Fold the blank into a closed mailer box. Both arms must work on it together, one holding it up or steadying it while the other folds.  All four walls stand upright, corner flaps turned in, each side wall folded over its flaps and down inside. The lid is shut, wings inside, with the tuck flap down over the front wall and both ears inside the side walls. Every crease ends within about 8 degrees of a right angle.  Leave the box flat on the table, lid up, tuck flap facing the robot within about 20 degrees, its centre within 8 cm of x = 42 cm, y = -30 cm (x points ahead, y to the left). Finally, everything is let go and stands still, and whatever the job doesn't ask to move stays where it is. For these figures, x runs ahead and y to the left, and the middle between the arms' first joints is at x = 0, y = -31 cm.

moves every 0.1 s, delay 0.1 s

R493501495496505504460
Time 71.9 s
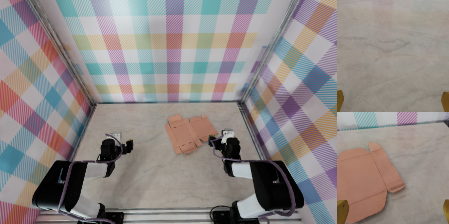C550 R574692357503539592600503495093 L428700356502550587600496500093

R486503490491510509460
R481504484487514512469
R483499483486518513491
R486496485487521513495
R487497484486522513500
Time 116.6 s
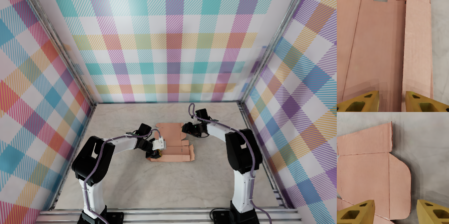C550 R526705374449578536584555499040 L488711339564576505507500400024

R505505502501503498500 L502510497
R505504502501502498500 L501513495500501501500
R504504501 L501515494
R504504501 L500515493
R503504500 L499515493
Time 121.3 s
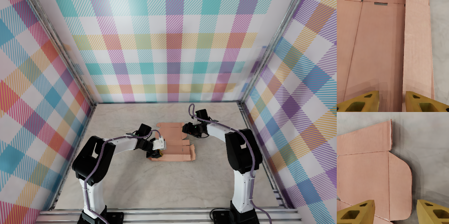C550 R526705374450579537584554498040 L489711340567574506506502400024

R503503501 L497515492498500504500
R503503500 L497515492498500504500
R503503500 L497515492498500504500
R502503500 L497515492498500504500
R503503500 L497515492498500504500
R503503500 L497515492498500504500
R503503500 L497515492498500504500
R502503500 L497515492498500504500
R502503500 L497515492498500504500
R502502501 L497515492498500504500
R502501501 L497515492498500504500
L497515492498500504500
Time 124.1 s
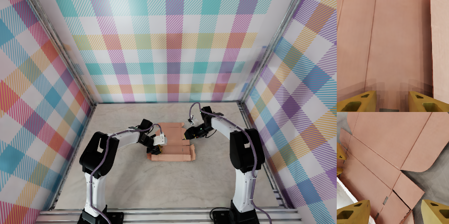C550 R527699361439579505573553544049 L488713346563578502506498400029

R486482466501470505500 L503491509504500497500
R483486465500469505500 L503494508504500497500
R483490464499469505500 L503498507504500497500
R483494463498470505500 L502501506503500497500
R484494463498470505500 L501504503502500498500
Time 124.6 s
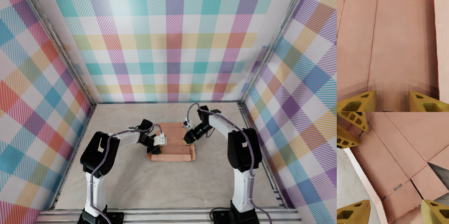C550 R524696353440579490554550568049 L488713347563578503505499400029

R483494465498470505500 L500504501
R483495467498471505500 L499504499
R483498469498471504500 L499504498
R485500469498471504500 L499504498
R487503474499474504500 L498504498
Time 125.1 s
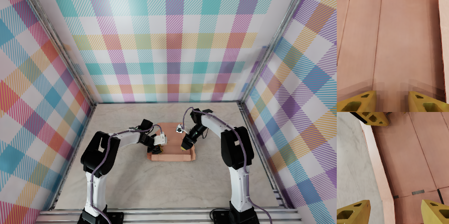C550 R518698345444579473528548583049 L489714348564577504505501400029

R490504478499479503500 L498504498
R493503481499483503500 L498504498
R496499485498488502500 L498504498
R498497486497492501500 L498504498
R499498487496495501500 L498504498
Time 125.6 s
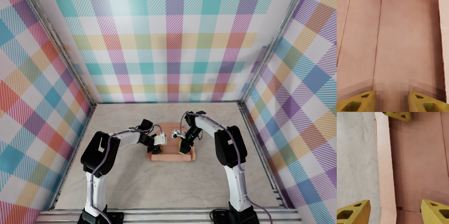C550 R514702341450579464506545589049 L489714348564577504505502400029

R499500486495496501500 L498504497
R498503485494496501500 L498504497
R498506484494496501500 L498504497
R498505484494497500500 L498504497
R499503485494497501500 L498504497
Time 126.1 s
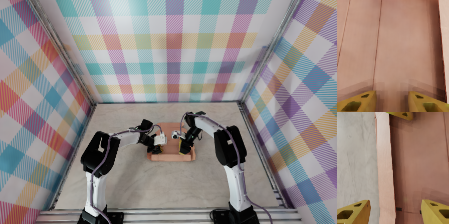C550 R514703341450579464505544589049 L489714348564576505505502400029

R498500487495497501500 L498504497
R499499487495497501500 L498504497
R499499487494497501500 L498504497
R499499487494497501500 L498504497
R499499487494497501500 L498504497
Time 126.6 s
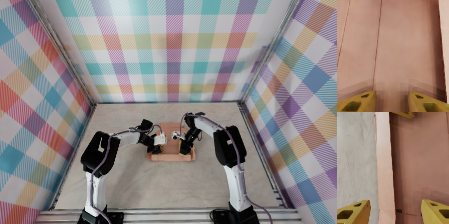C550 R514704340450579464505544590049 L489714348564576505505502400029

R499498487494497501500 L498504497
R499497487494497501500 L498504497
R499497487494498501500 L498504497
R499497487494498501500 L498504497
R499497487494498501500 L498504497
R499497487494498501500 L498504497
R499497487494498501500 L498504497
R499497487494498501500 L498504497
R499497488494498500500 L498504497
R499497490495499501500 L498504497
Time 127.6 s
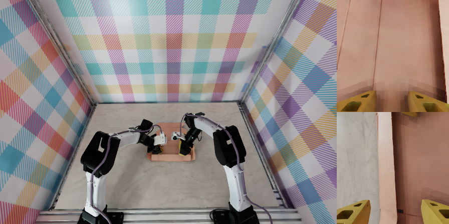C550 R514705339451578462503546589049 L489714348564576505505502400029

R499497493497499501500 L498504497
R499496497 L498504497
R499497497 L498504497
R499497497 L498504497
R499497497 L498504497
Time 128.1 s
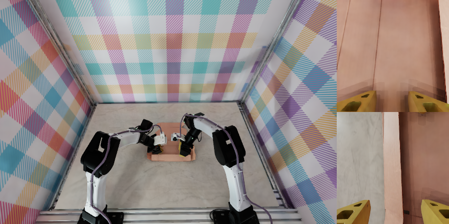C550 R514705338452578459502547588049 L489714348565576505505502400029

R499497497 L498504497
R499497497 L498504497
R499497497 L498504497
R499497497 L498504497
R499502498 L498504497
R498508498501501501500 L498504497
R499512497 L498504497
R498515498 L498504497
R496509500504501502500 L498504497
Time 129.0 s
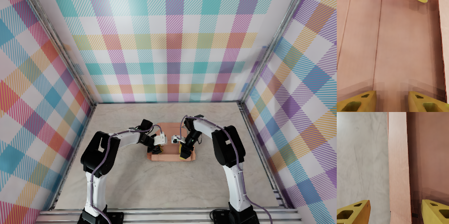C550 R514707334452576456502551586049 L489714348565576505505502400029

R496506499505501502500 L498504497
R496504498506501502500 L498504497
R497505497508500500500 L498504497
R498506498513500497500 L498504497
R498508498519499494500 L498504497
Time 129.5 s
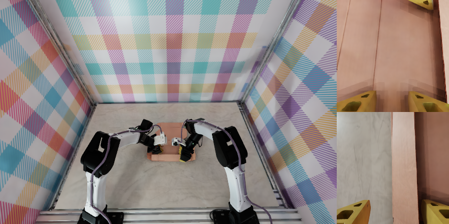C550 R514709332449575459500548588049 L489714348565576505505502400029

R499508497522500492500 L498504497
R500507499523501490500 L498504497
R502504501523502490500 L498504497
R504501503523503490500 L498504497
R505497504523503491500 L498504497
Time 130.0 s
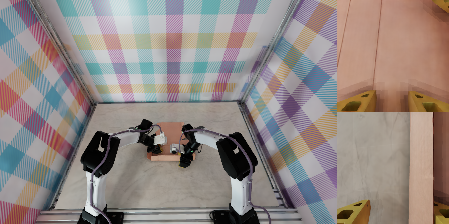C550 R513710325454585473498530595049 L489714348565576505505502400029

R505493506524504491500 L498504497
R503491508521504493500 L498504497
R503489509516505495500 L497504497
R502488510513505497500 L497504498
R501488510512505498500 L497504498
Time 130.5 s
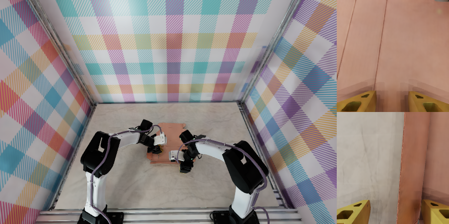C550 R514711320462591486496514599049 L489713348565575505505502400029

R499486509513504499500 L497504497
R497485512513504500500 L497504497
R496484517513505501500 L497504497
R496485520512505502500 L497504498
R496486521511505502500 L497504498
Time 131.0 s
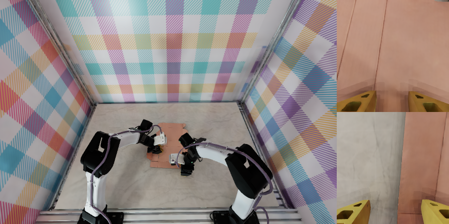C550 R515710316466593488496512599049 L489714348565575505505502400029

R496486520511505503500 L497504498
R496486520511505503500 L497504498
R496486520511505503500 L497504498
R495486520511505503500 L497504498
R495486521511505503500 L497504498
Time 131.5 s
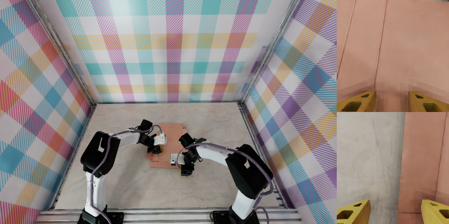C550 R515710317466593489497511599049 L489714348565575505505502400029

R495487519509504502500 L497504497
R497491516507503502500 L497504498
R497491515507503501500 L497504498
R497491514507503502500 L497504498
R497491514507503502500 L497504498
R497491514507503502500 L497504498
R497491514507503502500 L497504497
R497491514507503502500 L497504498
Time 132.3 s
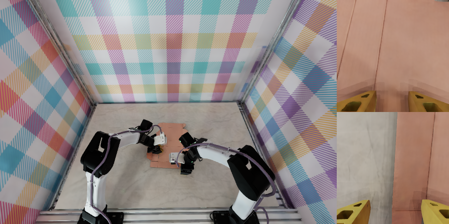C550 R515709318465593492498508600049 L489714348565575505505502400029

R497492512506502501500 L497504498
R498495509504502501500 L497504498
R499498506 L497504498
R499498505 L497504497
R499498504 L497504497
